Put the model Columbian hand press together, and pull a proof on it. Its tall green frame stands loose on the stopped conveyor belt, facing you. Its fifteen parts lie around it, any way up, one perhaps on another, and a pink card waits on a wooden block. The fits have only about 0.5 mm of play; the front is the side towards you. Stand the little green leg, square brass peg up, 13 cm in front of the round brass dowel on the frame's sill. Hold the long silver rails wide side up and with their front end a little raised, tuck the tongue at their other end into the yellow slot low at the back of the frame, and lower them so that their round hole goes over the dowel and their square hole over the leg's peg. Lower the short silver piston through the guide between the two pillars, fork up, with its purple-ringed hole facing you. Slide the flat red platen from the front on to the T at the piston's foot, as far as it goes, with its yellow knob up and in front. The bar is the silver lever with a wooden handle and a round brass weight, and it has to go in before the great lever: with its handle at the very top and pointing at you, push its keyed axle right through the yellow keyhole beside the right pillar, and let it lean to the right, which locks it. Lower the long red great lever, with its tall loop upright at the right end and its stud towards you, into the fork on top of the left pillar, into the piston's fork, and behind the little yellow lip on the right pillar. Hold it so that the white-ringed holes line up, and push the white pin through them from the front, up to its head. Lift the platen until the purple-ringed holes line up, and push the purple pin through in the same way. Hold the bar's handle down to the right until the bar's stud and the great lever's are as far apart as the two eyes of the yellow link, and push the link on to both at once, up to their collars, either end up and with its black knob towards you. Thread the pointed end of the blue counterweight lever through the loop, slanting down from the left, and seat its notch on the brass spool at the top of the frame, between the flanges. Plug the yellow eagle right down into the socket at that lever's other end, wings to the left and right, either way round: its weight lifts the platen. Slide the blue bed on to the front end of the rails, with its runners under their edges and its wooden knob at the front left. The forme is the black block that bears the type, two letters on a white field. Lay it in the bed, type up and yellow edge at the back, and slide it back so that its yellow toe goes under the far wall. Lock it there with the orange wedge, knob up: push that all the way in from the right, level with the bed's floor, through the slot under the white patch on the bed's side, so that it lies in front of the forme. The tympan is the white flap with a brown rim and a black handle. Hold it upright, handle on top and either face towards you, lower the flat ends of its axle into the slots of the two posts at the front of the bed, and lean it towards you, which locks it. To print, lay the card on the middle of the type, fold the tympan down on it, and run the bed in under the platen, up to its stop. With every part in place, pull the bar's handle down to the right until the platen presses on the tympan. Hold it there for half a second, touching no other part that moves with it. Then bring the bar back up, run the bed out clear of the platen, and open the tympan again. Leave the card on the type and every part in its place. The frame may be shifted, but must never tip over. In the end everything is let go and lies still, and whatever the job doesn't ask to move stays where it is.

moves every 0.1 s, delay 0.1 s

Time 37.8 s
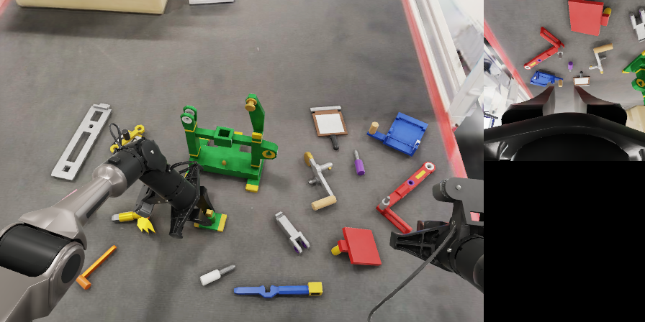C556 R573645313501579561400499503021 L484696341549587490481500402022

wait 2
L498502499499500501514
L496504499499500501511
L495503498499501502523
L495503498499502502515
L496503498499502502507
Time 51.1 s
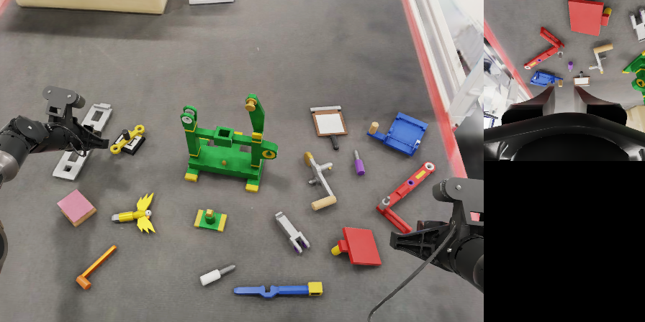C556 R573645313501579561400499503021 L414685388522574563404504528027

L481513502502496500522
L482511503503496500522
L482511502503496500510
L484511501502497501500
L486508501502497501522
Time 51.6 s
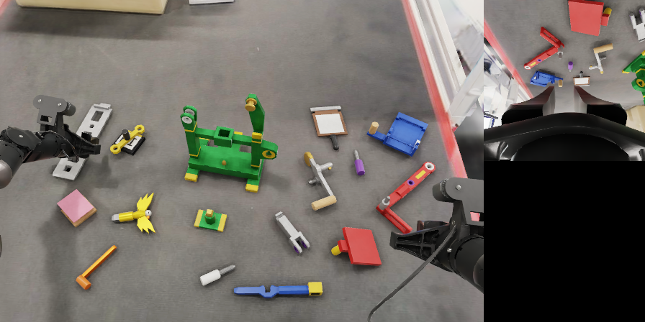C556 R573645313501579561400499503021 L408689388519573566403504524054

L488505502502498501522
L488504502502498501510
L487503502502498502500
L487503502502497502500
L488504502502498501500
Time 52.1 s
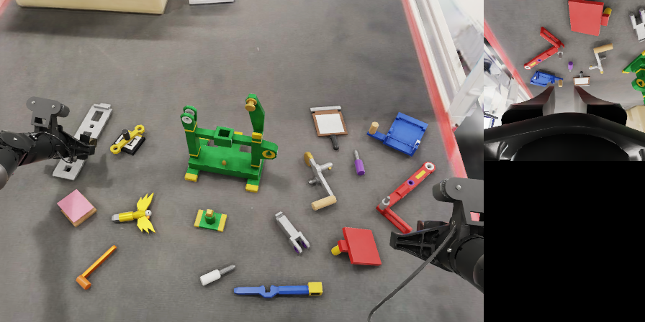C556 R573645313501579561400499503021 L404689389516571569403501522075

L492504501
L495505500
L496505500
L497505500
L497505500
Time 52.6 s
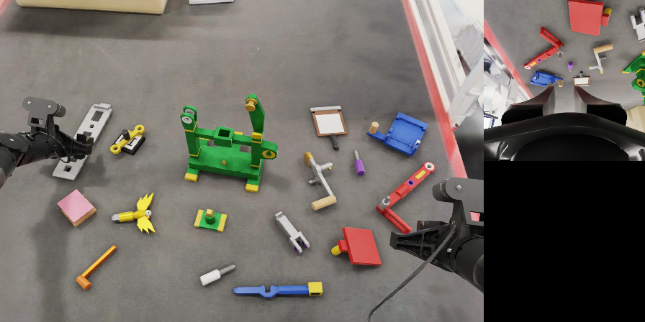C556 R573645313501579561400499503021 L402689390516570570402501522075

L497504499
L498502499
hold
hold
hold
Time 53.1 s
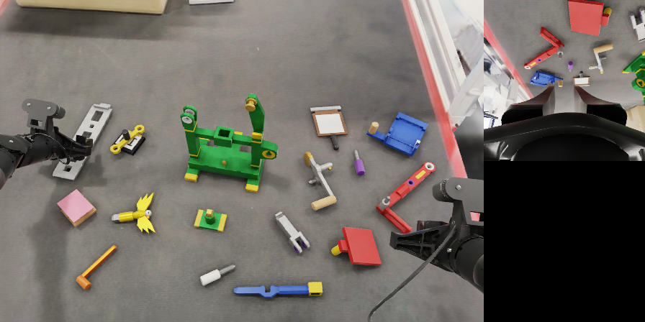C556 R573645313501579561400499503021 L401691390515570570402501521075

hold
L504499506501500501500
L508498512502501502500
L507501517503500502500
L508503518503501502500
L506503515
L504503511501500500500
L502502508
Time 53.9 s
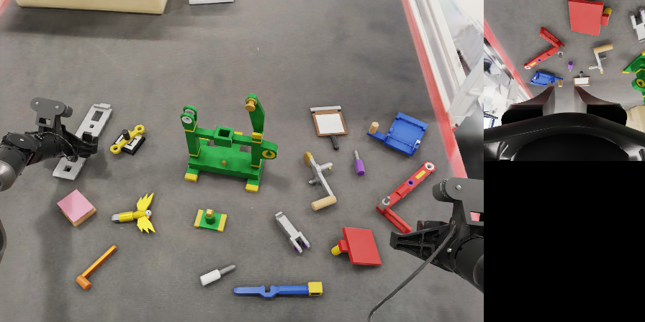C556 R573645313501579561400499503021 L403694394515569571402499521075

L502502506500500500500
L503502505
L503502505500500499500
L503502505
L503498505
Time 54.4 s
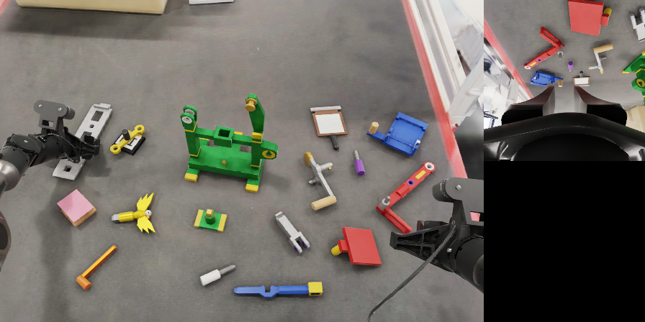C556 R573645313501579561400499503021 L403698395515570570402500521075

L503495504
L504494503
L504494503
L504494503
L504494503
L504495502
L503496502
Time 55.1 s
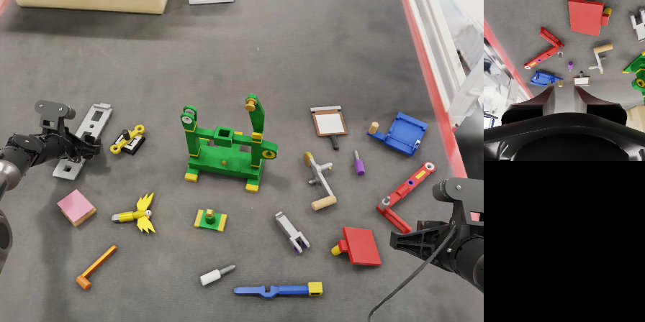C556 R573645313501579561400499503021 L403698396515570570402500521075

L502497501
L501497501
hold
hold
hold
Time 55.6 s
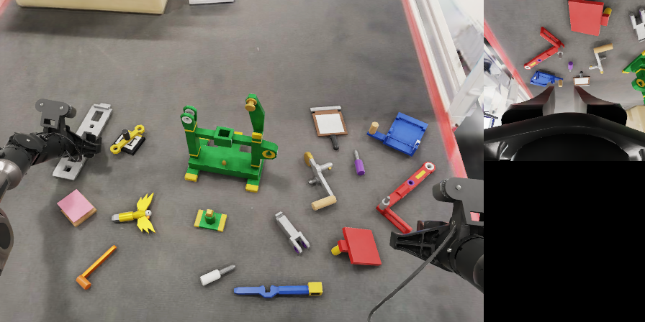C556 R573645313501579561400499503021 L403697396515569570402500520075

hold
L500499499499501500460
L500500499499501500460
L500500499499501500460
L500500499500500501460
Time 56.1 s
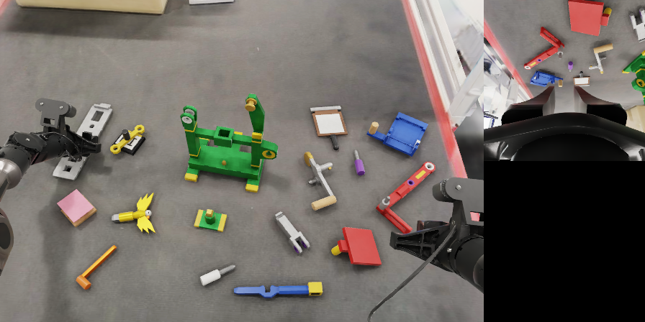C556 R573645313501579561400499503021 L403697396515570570402500521055

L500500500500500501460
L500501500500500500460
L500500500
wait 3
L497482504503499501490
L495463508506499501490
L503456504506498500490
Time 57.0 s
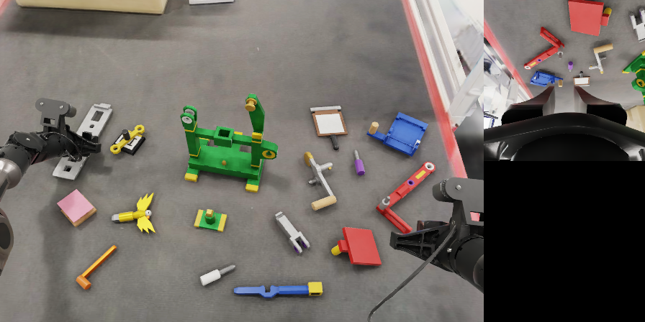C556 R573645313501579561400499503021 L403697396515570570402500521055

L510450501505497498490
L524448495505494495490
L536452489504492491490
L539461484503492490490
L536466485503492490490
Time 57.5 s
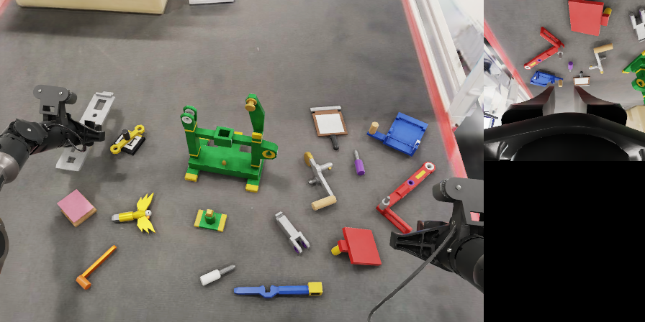C556 R573645313501579561400499503021 L415682391517569570402508517055

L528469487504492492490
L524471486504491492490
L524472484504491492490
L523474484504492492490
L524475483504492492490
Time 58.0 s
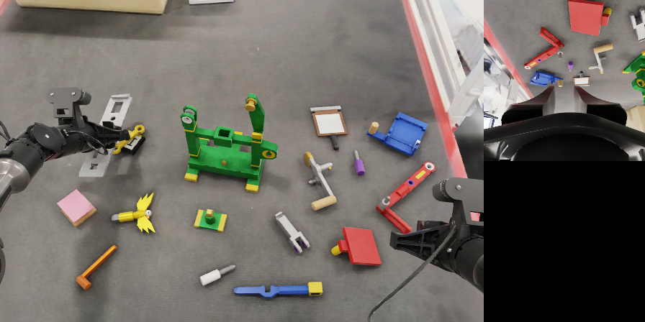C556 R573645313501579561400499503021 L427674382520569570402519510055

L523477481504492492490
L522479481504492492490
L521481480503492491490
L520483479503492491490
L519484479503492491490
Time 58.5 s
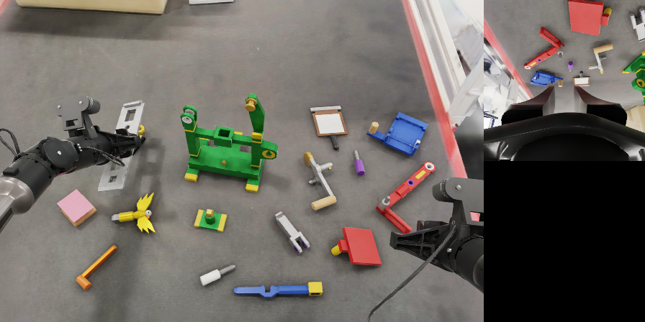C556 R573645313501579561400499503021 L440667370524568570405531502055

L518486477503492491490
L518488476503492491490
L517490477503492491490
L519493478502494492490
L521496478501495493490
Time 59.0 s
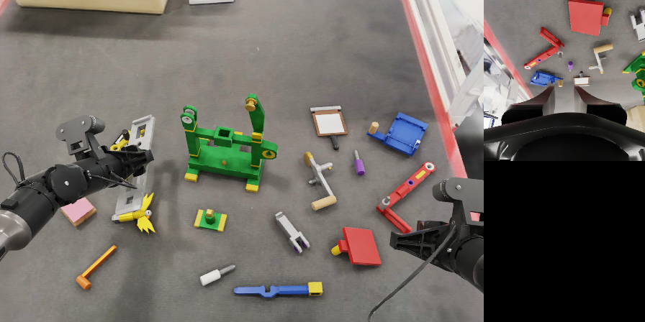C556 R573645313501579561400499503021 L451662354528566569411544493055

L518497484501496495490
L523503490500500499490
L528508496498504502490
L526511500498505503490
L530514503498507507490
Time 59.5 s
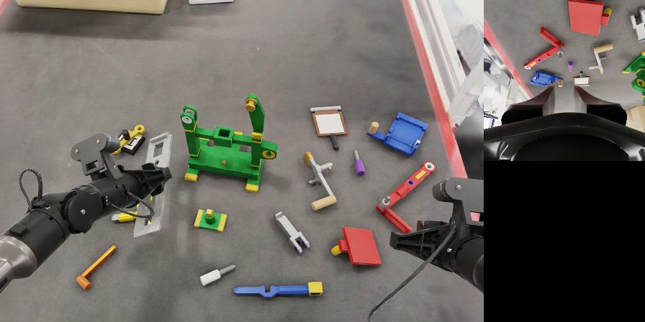C556 R573645313501579561400499503021 L460663345532569565412547493055

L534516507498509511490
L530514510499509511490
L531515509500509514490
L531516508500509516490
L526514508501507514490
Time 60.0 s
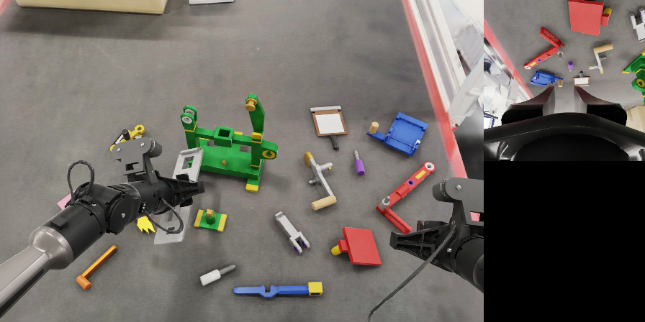C556 R573645313501579561400499503021 L473668342529577556406534502055

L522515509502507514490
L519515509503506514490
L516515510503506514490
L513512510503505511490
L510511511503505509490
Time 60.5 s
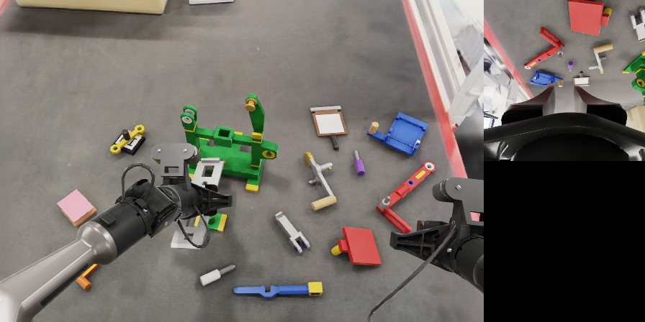C556 R573645313501579561400499503021 L481673341518583553402515511055

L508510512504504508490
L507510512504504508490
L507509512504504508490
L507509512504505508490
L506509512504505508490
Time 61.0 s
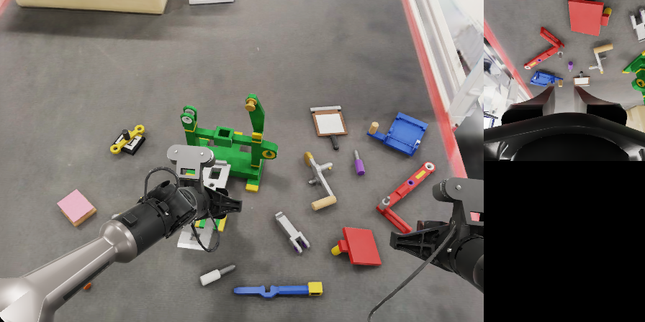C556 R573645313501579561400499503021 L484676342514583554401507515055

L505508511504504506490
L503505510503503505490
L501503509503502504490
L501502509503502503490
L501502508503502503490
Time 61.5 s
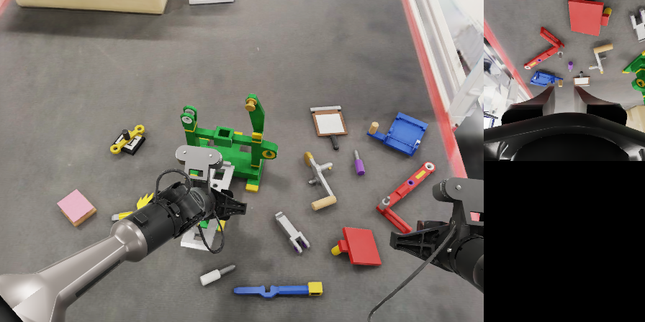C556 R573645313501579561400499503021 L485677343512583554402503517055

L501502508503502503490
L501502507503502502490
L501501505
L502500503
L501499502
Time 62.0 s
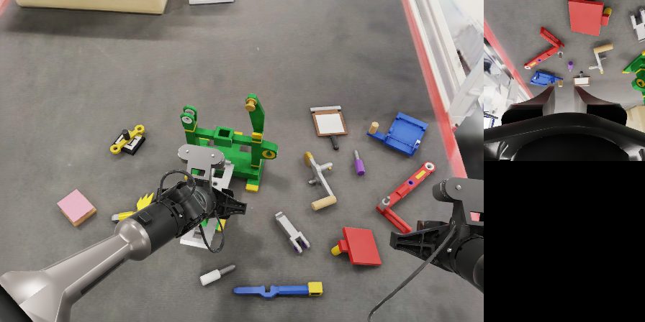C556 R573645313501579561400499503021 L485678344511582556402500519055

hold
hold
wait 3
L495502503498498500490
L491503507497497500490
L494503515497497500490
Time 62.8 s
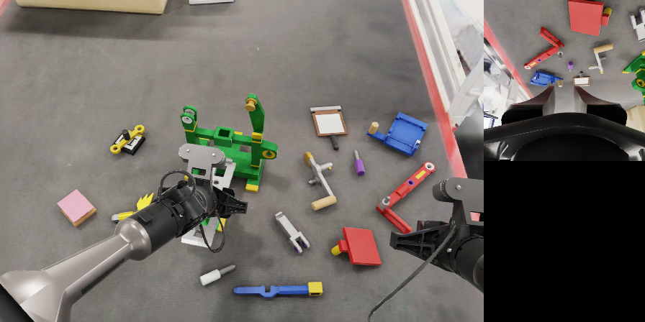C556 R573645313501579561400499503021 L485678345512582556402501519055

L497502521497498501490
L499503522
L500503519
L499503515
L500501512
